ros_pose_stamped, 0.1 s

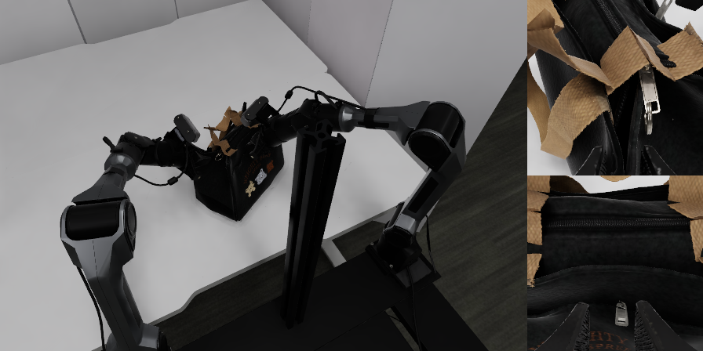R 350 -98 190, 55 35 -76, 53 -85 0, 24. L 377 29 176, 18 -73 -66, -98 -12 -13, 17. Camera -274 186 937, 55 -28 -79, -45 -89 0
right_pose: {position: {x: 0.3502, y: -0.0984, z: 0.1897}, orientation: {x: -0.901, y: -0.259, z: -0.335, w: 0.096}}
right_gripper: {position: 0.0239}
left_pose: {position: {x: 0.3773, y: 0.0286, z: 0.1757}, orientation: {x: 0.663, y: -0.625, z: 0.344, w: 0.225}}
left_gripper: {position: 0.0170}

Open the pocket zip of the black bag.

right_pose: {position: {x: 0.3553, y: -0.0985, z: 0.1765}, orientation: {x: -0.904, y: -0.258, z: -0.329, w: 0.092}}
right_gripper: {position: 0.0243}
left_pose: {position: {x: 0.3774, y: 0.0288, z: 0.1757}, orientation: {x: 0.663, y: -0.626, z: 0.344, w: 0.224}}
left_gripper: {position: 0.0000}
